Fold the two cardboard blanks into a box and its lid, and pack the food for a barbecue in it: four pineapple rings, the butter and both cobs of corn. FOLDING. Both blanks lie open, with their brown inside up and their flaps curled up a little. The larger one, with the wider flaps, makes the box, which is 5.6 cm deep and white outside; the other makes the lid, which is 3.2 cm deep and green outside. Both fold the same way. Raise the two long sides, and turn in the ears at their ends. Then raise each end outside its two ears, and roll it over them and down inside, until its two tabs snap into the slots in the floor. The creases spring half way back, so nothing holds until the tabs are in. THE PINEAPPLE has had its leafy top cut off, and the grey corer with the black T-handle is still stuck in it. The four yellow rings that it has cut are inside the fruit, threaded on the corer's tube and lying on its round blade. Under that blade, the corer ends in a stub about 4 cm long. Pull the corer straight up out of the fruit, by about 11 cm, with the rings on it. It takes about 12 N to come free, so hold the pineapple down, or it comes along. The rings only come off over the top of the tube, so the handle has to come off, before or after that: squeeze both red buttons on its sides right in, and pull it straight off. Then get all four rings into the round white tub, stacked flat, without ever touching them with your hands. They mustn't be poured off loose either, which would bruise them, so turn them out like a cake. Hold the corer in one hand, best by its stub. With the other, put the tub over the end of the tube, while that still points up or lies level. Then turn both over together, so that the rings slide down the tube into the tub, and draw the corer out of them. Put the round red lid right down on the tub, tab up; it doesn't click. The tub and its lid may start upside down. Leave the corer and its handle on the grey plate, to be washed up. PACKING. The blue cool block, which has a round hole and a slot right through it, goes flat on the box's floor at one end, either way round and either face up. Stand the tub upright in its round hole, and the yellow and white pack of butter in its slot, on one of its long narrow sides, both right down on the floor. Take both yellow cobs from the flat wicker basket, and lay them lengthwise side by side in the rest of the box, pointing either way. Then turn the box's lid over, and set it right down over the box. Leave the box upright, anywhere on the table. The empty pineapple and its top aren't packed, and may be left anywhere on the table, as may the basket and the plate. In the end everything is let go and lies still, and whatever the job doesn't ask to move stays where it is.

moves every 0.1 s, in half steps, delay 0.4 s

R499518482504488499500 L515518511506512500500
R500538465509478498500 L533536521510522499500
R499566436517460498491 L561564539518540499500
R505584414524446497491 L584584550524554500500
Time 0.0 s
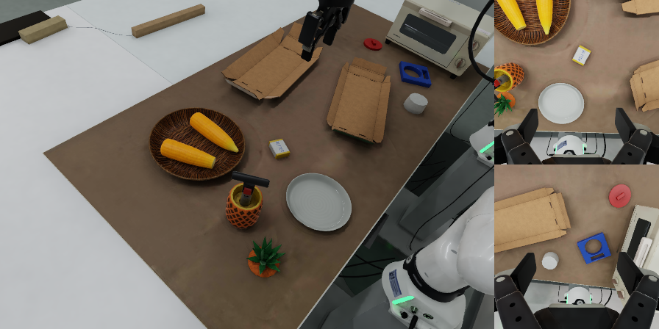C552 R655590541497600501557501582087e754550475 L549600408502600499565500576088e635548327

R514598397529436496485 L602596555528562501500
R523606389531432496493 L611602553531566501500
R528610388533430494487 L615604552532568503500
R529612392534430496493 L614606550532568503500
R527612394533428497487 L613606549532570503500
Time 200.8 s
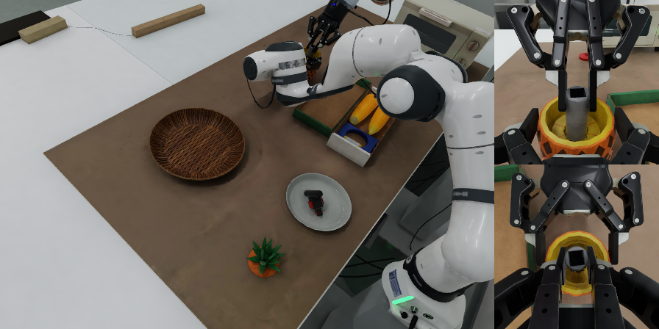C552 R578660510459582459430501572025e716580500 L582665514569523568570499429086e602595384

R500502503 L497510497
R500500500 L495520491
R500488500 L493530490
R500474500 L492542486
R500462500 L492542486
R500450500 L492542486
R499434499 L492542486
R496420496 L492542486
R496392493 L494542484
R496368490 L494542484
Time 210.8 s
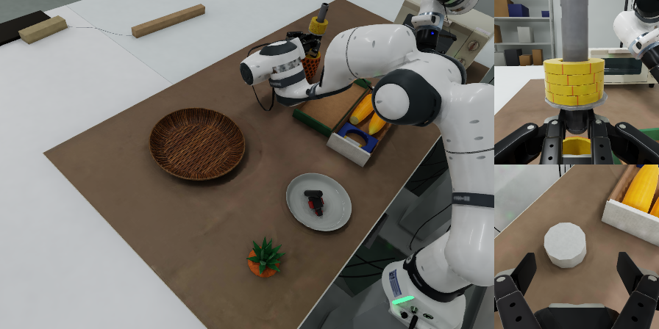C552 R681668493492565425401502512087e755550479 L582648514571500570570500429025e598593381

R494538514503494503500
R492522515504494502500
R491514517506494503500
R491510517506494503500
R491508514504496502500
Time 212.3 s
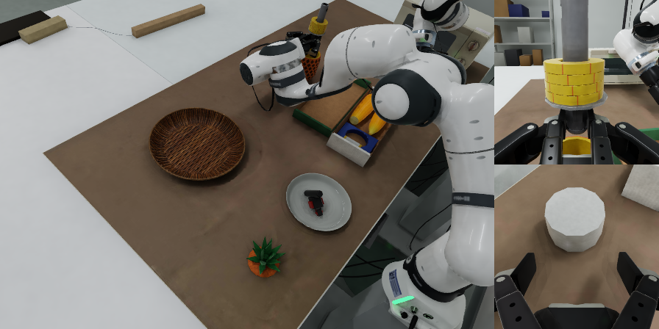C552 R684684494494567426400500508087e751553488 L582648513571500570570500429025e598593381

R497504443
R496506425
R497504416
R499502419
R504498445503506500500
R507496469504506502500
R506492492503506500500
R506492503503506500500
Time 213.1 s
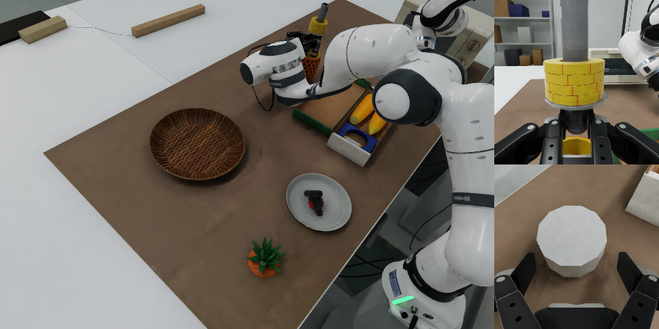C552 R682685484496566425400501506087e750553486 L582648513571500570570499429025e598593381

R506492503501506501460
R504494502501506501460
R504494502500506500460
R504494502500506500460
R504470502500506500460
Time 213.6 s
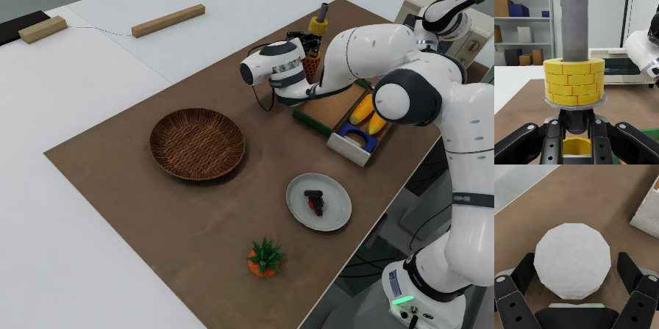C552 R682686480496567426400501505087e751552482 L582648513571500570570499429025e598593381

R506444500500506500460
R503432503510508499490
R501428504519508497490
R497442508536510492490
R497460506549510488490
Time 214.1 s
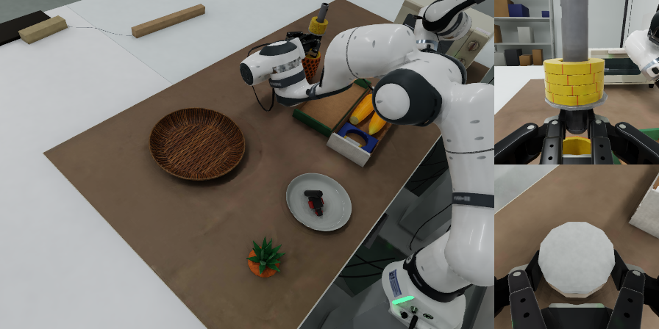C552 R682685480496567426400500505071e751552481 L582648513571500570570499429025e598593381

R497478508563510483490
R498490513570512482490
R499496517573512482490
R500498524573514482490
R499498528574514483490
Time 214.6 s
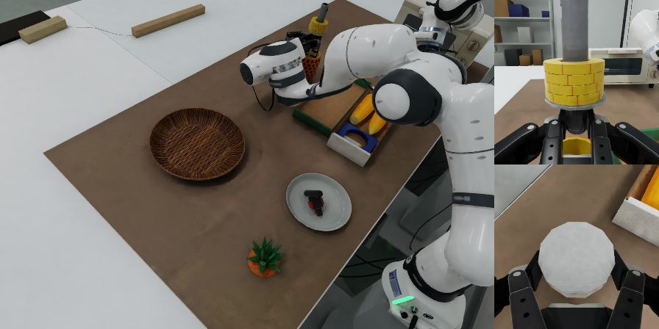C552 R680676483494576435400500509071e757549470 L582648513571500570570499429025e598593381

R497498530573514485490
R496498531573514485490
R496500534573514485490
R495500539573516485490
R493498542573516488490
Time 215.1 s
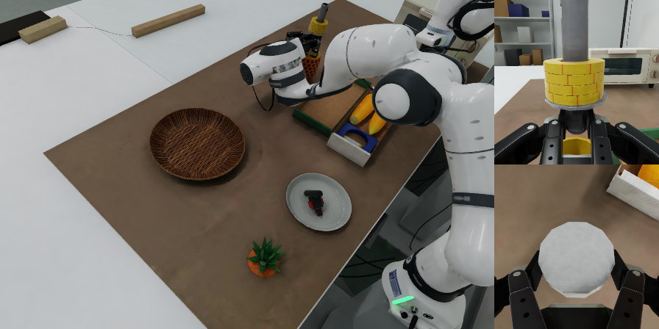C552 R676675487503598478401506516071e763549451 L582648513571500570570499429025e598593381

R488496543573516488490
R484492542573514488490
R481490542573514488490
R484488542571516486490
R487490539564516487490e435570397
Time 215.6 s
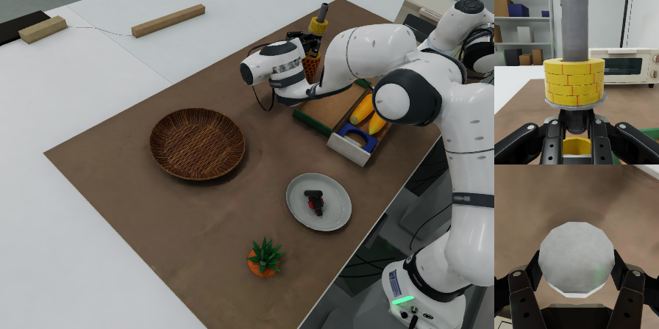C552 R674676491513596523403507524071e762552439 L582648513571500570570499429025e598593381

R488492538557514488490e438576397
R493502534541510492490
R497512527530508494490
R500520521519508497490
R499526517510506499490
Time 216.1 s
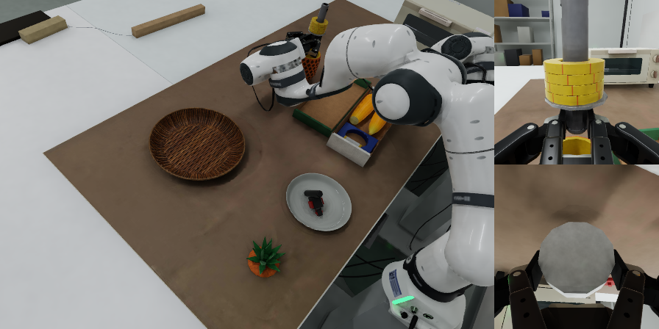C552 R671677495521579558405503531071e753559427 L582648513571500570570499429025e598593381

R497518511507506502490
R493510510504506502490
R493504507503506503517
R493502507503504503517
R494502505503504503517
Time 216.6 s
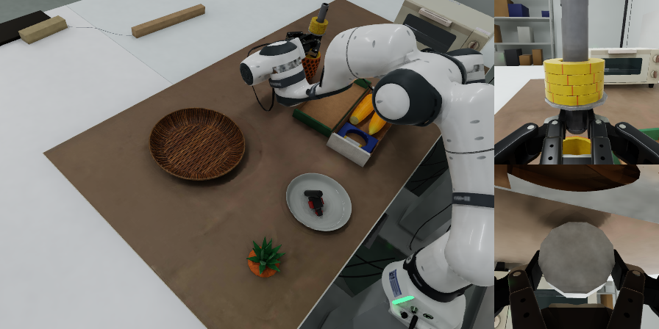C552 R671680498525569568406502533071e747566417 L582648513571500570570499429025e598593381

R494502505503504503513
R494476505
R496450504
R499440501491502505500
R506438497480502508500
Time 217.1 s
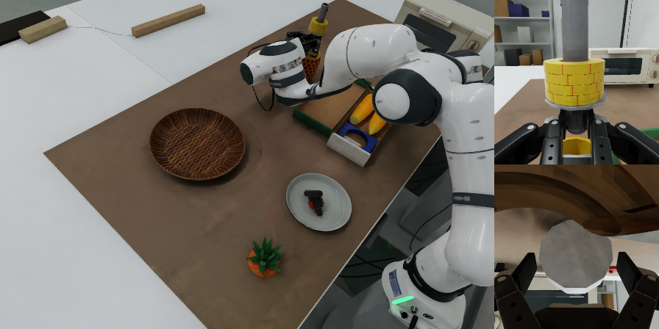C552 R671681498525569568406502533087e746567417 L582648513571500570570499429025e598593381

R512456492460500510500
R519480488441498513500
R525506483426498517500
R523524481417496519500
R522534477414494519500
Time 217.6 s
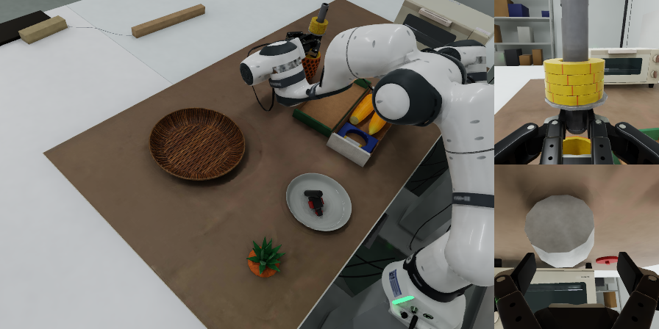C552 R667672500522571567406496535087e750564419 L582648513571500570570499429025e598593381

R517536474416494520500
R514534474417492522500
R511532474418492523500
R508528476421492523500
R508528476422492525500
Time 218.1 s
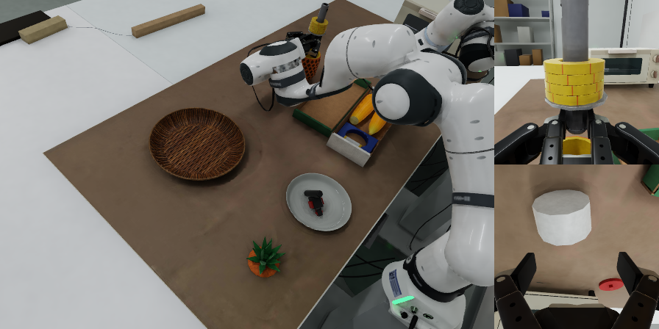C552 R668666502512591539407496537087e760554433 L582648513571500570570499429025e598593381

R510526475421492523500
R508522473421490523500
R503516473420490525500
R498514474418490526500
R495514477440492520500
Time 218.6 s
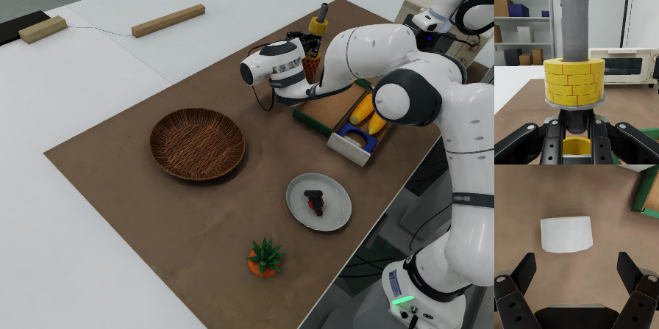C552 R669667502494600493408497538087e764549449 L582648513571500570570499429025e598593381

R495516483461492511500
R497516481477492505500
R498512477486492502500
R502508476490494501500
R505510476490494501500
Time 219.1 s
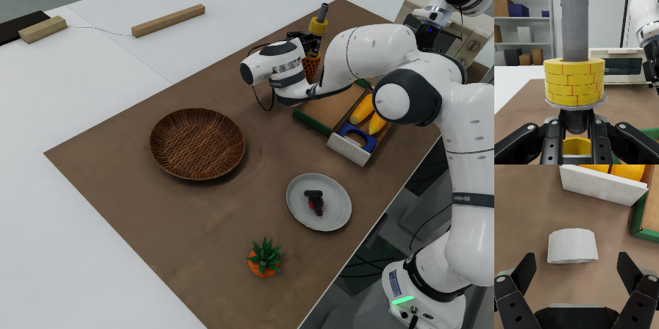C552 R670668501478584450407499538087e760548465 L582648513571500570570499429025e598593381

R505510482492496500500
R505512487494496500500
R503510494
R501504499
hold
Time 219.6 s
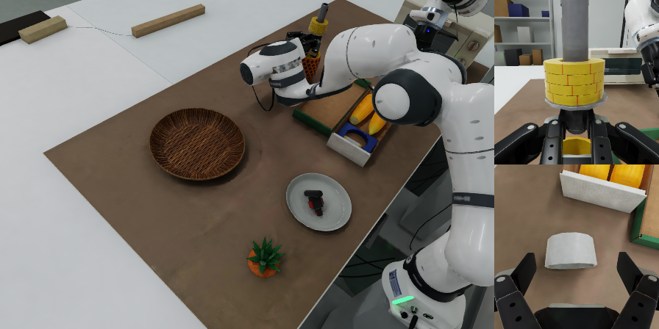C552 R669668499478581445407500536087e758549469 L582648513571500570570499429025e598593381

hold
hold
hold
R506512503
R511526506500498500500
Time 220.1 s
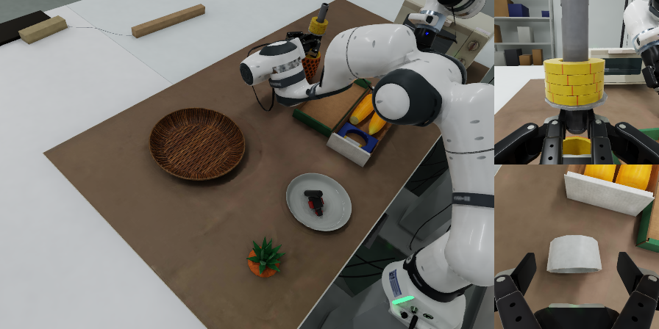C552 R670670498479579443406501535087e758549471 L582648513571500570570499429025e598593381

R511546506
R510562505
R507572505
R504574504
R503556503
R500536503
R499518501
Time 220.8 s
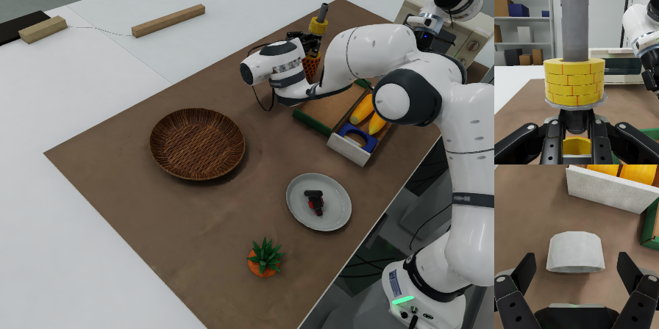C552 R671674498480579442406501533087e756549473 L582648513571500570570499429025e598593381

R497508503
R497504503506500500460
R497506503506500500460
R497504503506500500460
R498504504506500500460
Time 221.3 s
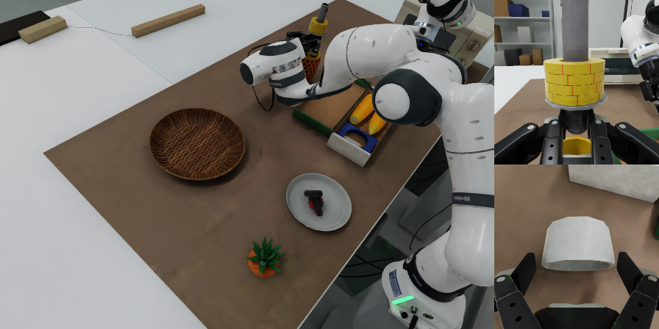C552 R671681498480578441406502533087e753551479 L582648513571500570570499429025e598593381

R498504504506500500460
R500504503506500500460
R501506504
R504506504
R507506505
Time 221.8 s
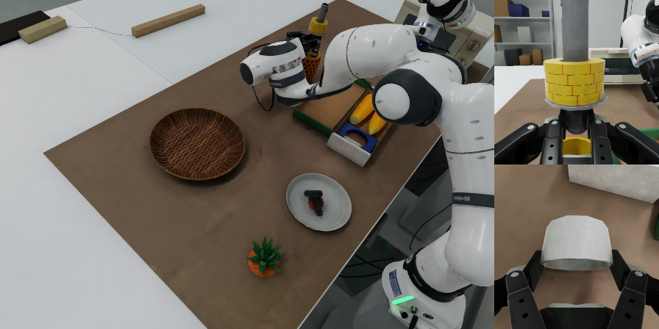C552 R671681498480578441406501533073e753551479 L582648513571500570570499429025e598593381

R508506503
R507506502
R508504500
R507504499
R507504499
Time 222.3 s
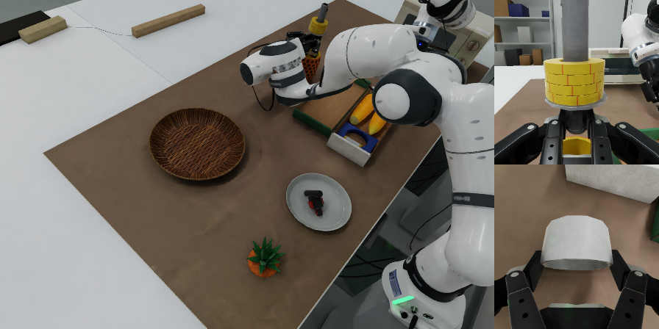C552 R670681499480579442405500533073e753551478 L582648513571500570570499429025e598593381

R507478499 L503480500
R507454499 L504460499499500499490
R506408497 L522456494491498487490
R505366493 L537458487484496479490
R505326490 L566472477473490465490
R505302490 L588482468465486453490
R502308493493504495490 L602486463460482444490
R499322499488508492490 L608488458456482443490
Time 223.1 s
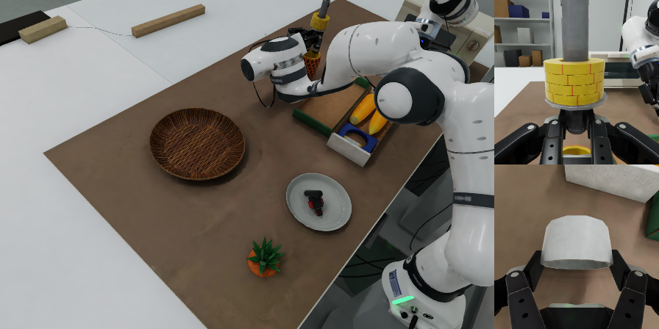C552 R671679500479580444406499533073e755550476 L582644514571500570570498429025e599592380

R490350507478514491490 L610488454454480441490
R480372513469518490490e501498534 L607486451454480441490
R467394520459522491490e489500565 L604486448453480440490
R455406522451524491490 L603488446453480440490
R442422523445526491490 L600488446454480441490
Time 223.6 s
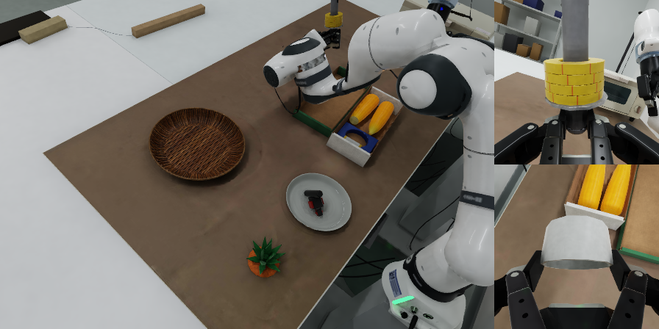C552 R669646500477579443407499536073e763548460 L598641512567495574568462437025e606580375

R435430527441528489490 L599488448453480443490
R429440529438530489490 L596486450453480443490
R429442532437532490490 L593484450456480443490
R429448538434532490490 L578484455463480450490
R430452539433534489490 L563486459468482459490
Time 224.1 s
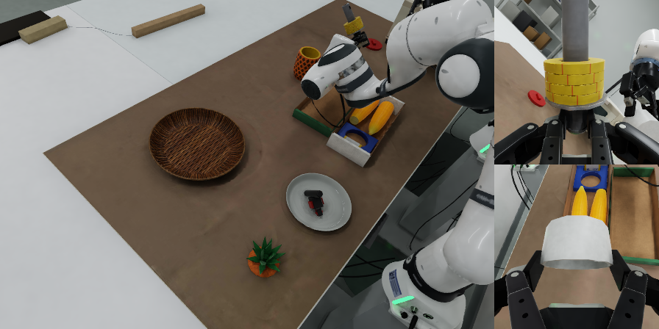C552 R664630504469567433414511551073e763548465 L619639507558494581551424459025e616567367

R430456542431534490490 L533490467479486474490
R429460544431534490490 L510492475488490484490
R429462544431534490490 L492492483495492491490
R429464544431536490490 L488494490499492493490
R429466546431536490490 L486494494500494494490
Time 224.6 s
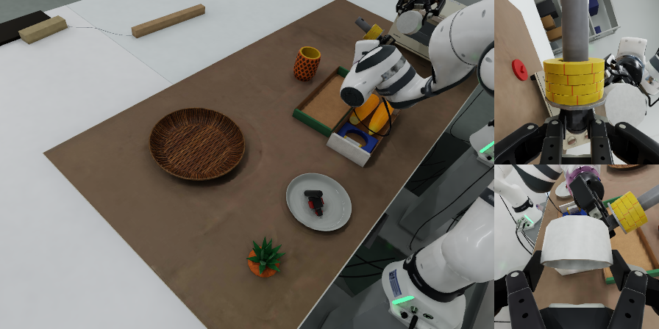C552 R652624509455546423428532561073e758550478 L635638502550499586528406482025e625559360

R427470548433536489490 L486494494502494496490
R427474548433538489490 L489492494
R426478543433538489490 L495492494
R426478538434538490490 L500492497
R425480534435536489490 L506496497
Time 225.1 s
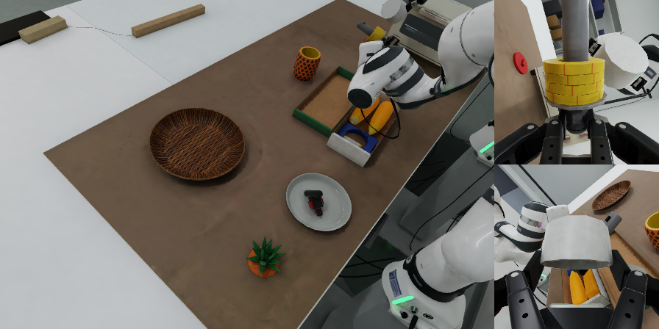C552 R638620518434515426448563558073e754553488 L637638500548501588522403488025e628557357

R422482528438534489490 L506498500
R421484523440534490490
R416492506444530492490
R411498492449526492490
R405512465461518495490
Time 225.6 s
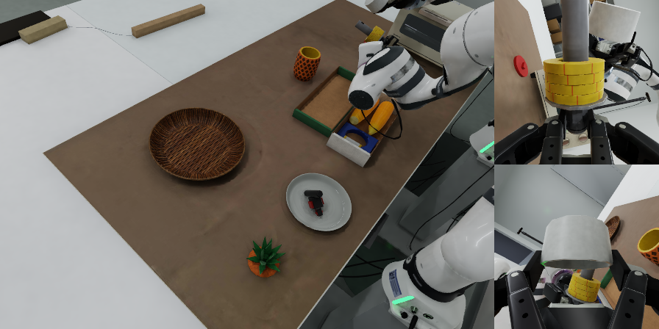C552 R626618526418494443465584542073e751555492 L636637499546500589522403489025e628557356

R401522442473510497490
R407530431482504501490
R414532430489500502490
R443524444494498505490
R469516458497498506490
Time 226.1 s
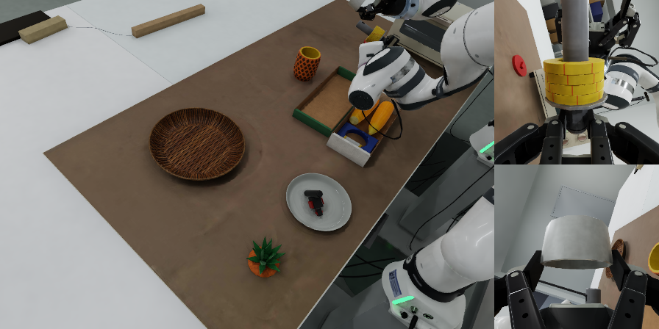C552 R612619528407485466478595520073e748555490 L636636499547499588521403488025e628557356

R497508470498500507490
R520502474
R518494478
R514484482498498507490
R506472489498498507490
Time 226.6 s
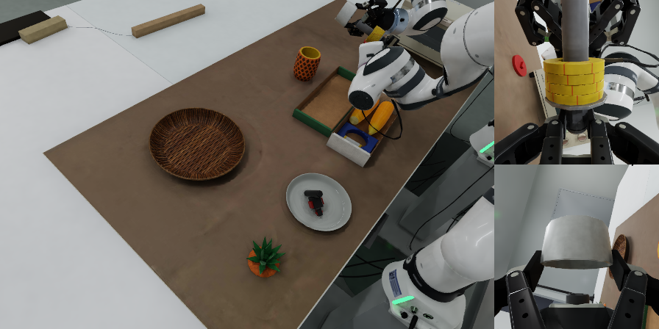C552 R601626514406485469480597514073e742558491 L636636499547499588521403488025e628557356

R503468492500498508490
R502468493500498508490
R502470493500498508490
R502476496498498507490
R500484497
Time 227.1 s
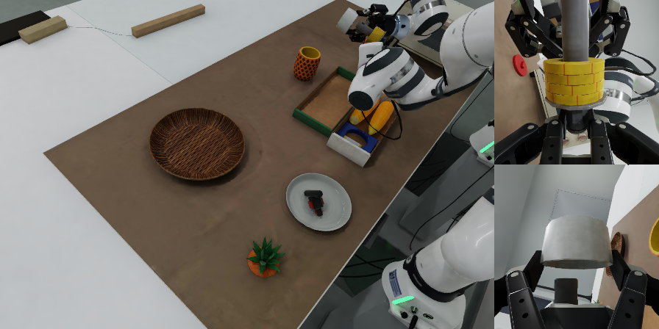C552 R603631512406486469481597514073e742557491 L637637499547499588521403488025e628557356

R501492499
hold
hold
hold
hold
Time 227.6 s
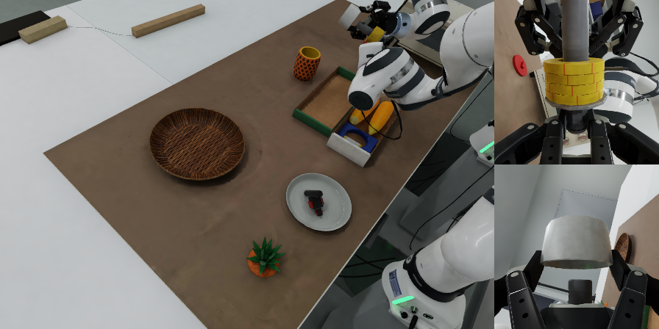C552 R603627511407483469478597514073e743557490 L637637499547499588522403488025e628557356

hold
hold
hold
hold
R501502504 L502502496499502501490
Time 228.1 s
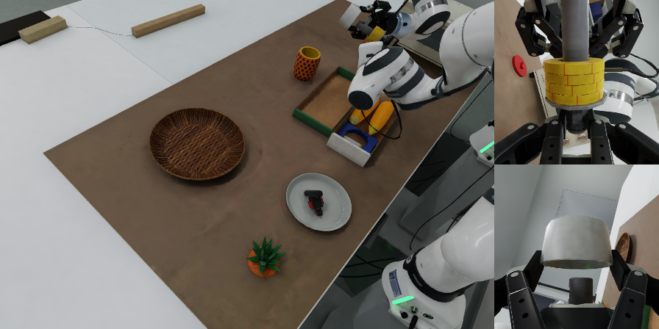C552 R603627511407482469477596513073e743557490 L636637499547499588522403488025e628557356

R504504507 L505502490497506503490
R507504505 L502502493497506503490
R508506500 L496500496
R513506493 L487496501
R517506489 L481494503
R522506488 L477494507
R525506488 L476496509
R525504488 L477498507
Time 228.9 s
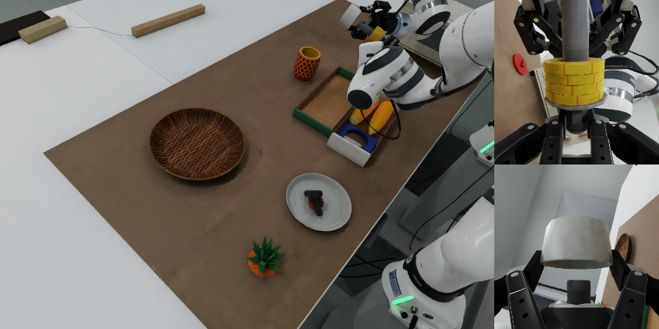C552 R604627512407483469478597513073e743557490 L637637499548500588523403487025e628557356

R522502491 L480500508
R519502494499500496490 L486498505495502494490
R513502496499500493490 L490496504492502491490
R510502499494500484490 L494490500487502482490
R507506502488500475490 L497486497484502477490
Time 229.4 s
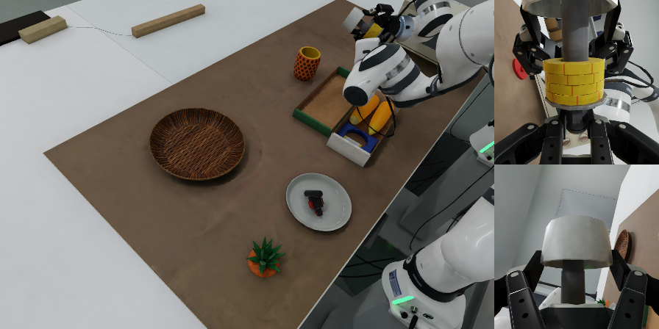C552 R606629510407483468478597512073e744556489 L634635501548500588524404487025e627557357

R504510502483500467490 L497480494477502469490
R502512496480500461490 L497476494475502464490
R502514490479498454490 L498468491471502459490
R503514489478496452490 L498464491469500458490
R503514492477496451490 L496464490468500456490
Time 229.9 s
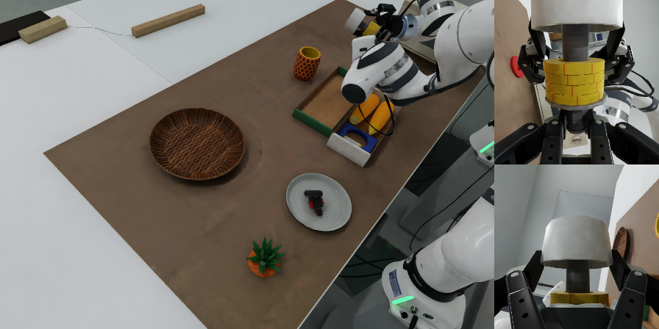C552 R608629510406487470484598507073e746554486 L633634502548499587515402491025e627558357

R500514497475498449490 L496462490468500456490
R497514497475498449490 L493464493467500455490
R497516497475498449490 L489466494467500455490
R497516497475500449490 L486466497467500455490
R497516497475500449490 L483468499467500455490
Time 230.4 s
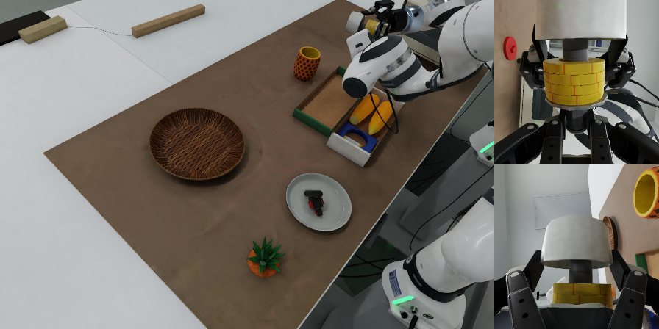C552 R609631509405507469510599492073e750552479 L632629503549499587488401505025e628557356

R497516497475500449490 L480470502467500455490
R496516498475500449490 L477470502467500455490
R497514500475500449490 L474472505467500455490
R496514498477500451490 L473474506467498455490
R496514498475500452490 L471478507468498456490
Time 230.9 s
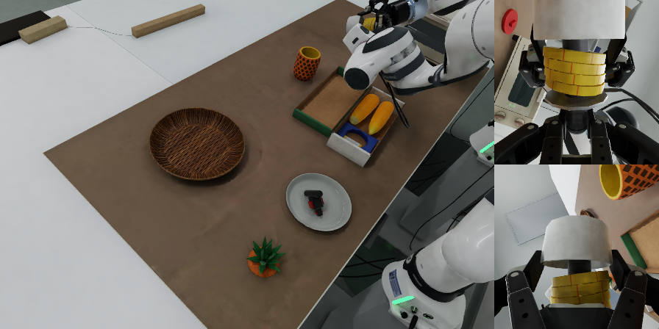C552 R610633508410527466536590476073e751551476 L632623503550499587462410521025e629555353

R494514497475500452490 L469480507466498457490
R494514497472498452490 L467484508466498457490
R493514498471498453490 L466486510465498456490
R493512501470498452490 L465490513467498455490
R494512503470498452490 L465492515467500455490
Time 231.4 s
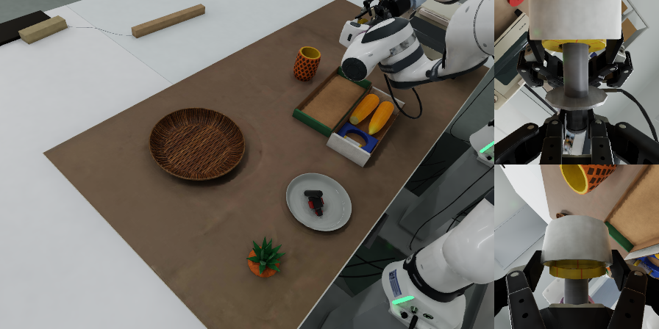C552 R612634507423549459563568462073e751551476 L629617505551499586436433537025e628555353

R494512505471498453490 L467494517469500458490
R493512507472498455490 L467496520471500459490
R493512507473498459490 L468500518472500461490
R493512507475498461490 L469500520473500462490
R491512508479498465490 L472502517476500468490
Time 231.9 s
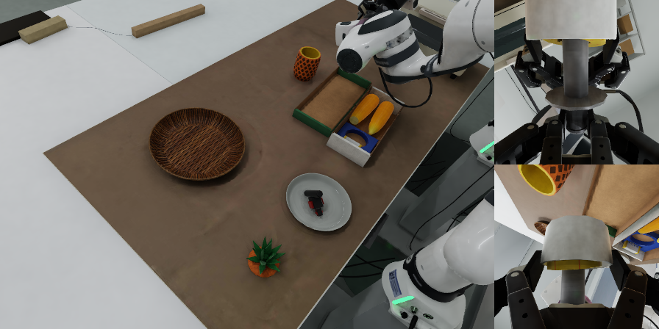C552 R614635505440562450579539453073e749552480 L624614506551500586420462547025e627555353

R491510508480496469490 L477502516480500472490
R491510508486496475490 L480502513484500479490
R491508508487496480490 L483502511487500482490
R491508508492496486490 L488502508491500490490
R491508508496496490490 L491502505493500495490
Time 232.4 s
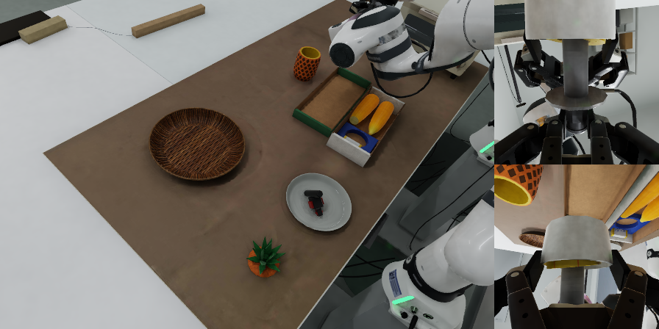C552 R615636505455566440585512448073e744555486 L619613509551501586415490551025e625557355

R491508508497496494490 L494502503
R491506508 L494502503
R494506508 L494486503
R493506510 L494468503
R494504508 L497452503
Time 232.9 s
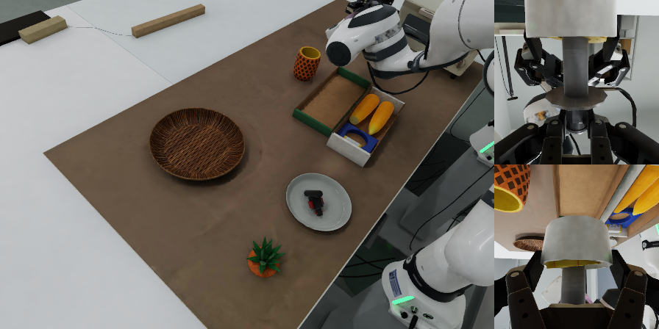C552 R615636505460566436585501448073e741558490 L617613510551501586414500551025e624558356

R495502507 L499444499
L502432493
L500426489
R501496499 L490438477
R503496497 L479454465
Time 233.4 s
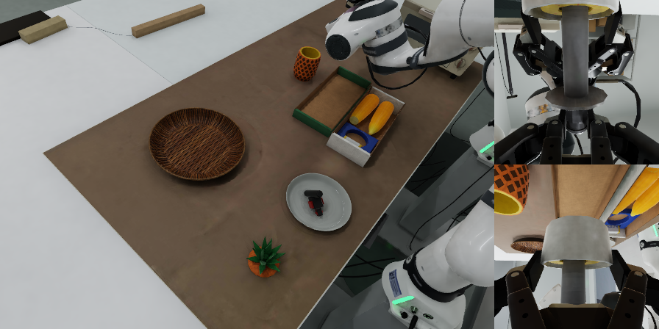C552 R614637505463566435586499450073e739559492 L617608511552501586414500552025e624557355

R503504473501502499490 L456474443
R502510449503504497490 L441486424493498501490
R503520408504506499490 L442508398487496501490
R504528377507508499490 L451524382480494502490
R507534347507512499490 L468550358469490504490
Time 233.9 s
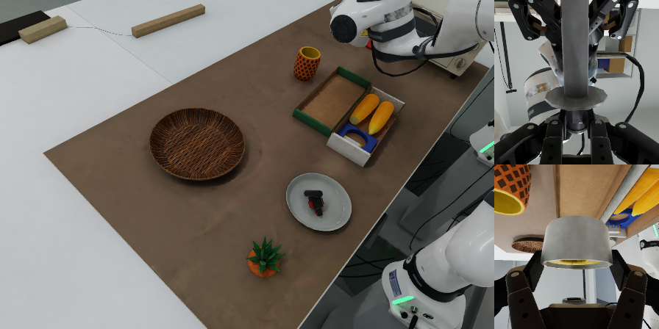C552 R614637506463566435586499450073e739560492 L615596510551501586414500551025e626555351

R512540332510514499490 L480568342460486507490
R517542327511516498490 L484584322451482509490
R522546328511518498490 L481592311447478510490
R523546333511518498490 L480596304444476510490
R524548337511518498490 L478598301444474510490
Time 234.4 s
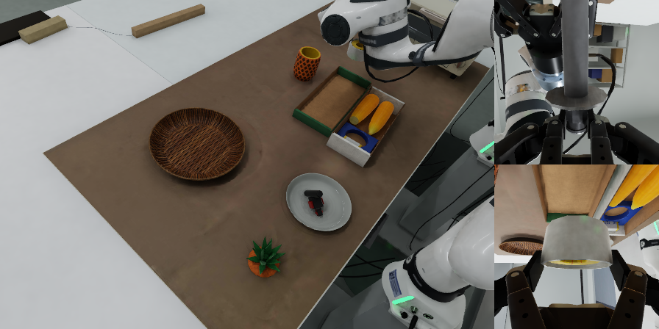C552 R611641487464567435586497450073e739557486 L602600496548511587412503547025e629552343

R522548349511516498490 L478600301444474510490
R522546361511516498490 L476600302444474510490
R519546390509516498490 L476600305446474512490
R516548417507514499490 L476600308446474512490
R512562457506512500490 L477600309446474512490
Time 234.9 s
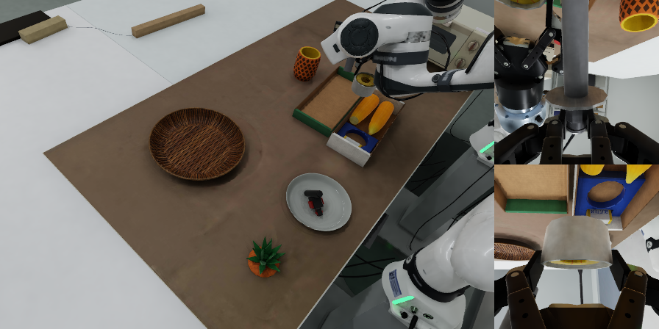C552 R611648450463571440584498445073e742553474 L596617468535543583407511534025e641548326

R508576482504510502490 L479600311444474513490
R504588502503508500490 L478600314444474513490
R504592510501506501490 L480600315444474513490
R502584511 L481600314446474512490
R502574511503502506490 L483602315446474512490
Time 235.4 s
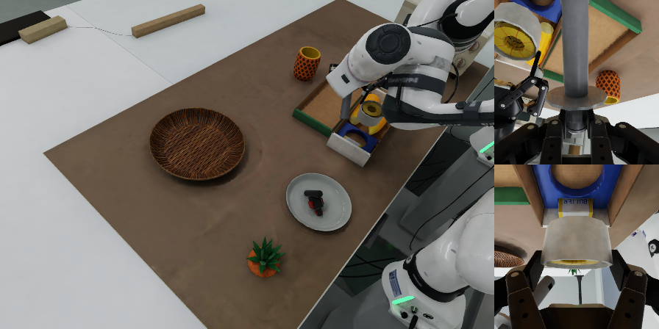C552 R612654429462574444581498442073e741553468 L589633439522570568403513518025e654549314

R502552509504502504490 L485598321447476510490
R504532507504502504490 L486594328449478509490
R503516506505502506490 L493588360459482508490
R501506507505502506490 L499582390467486506490
R501504507505502506490 L505576428480490505490
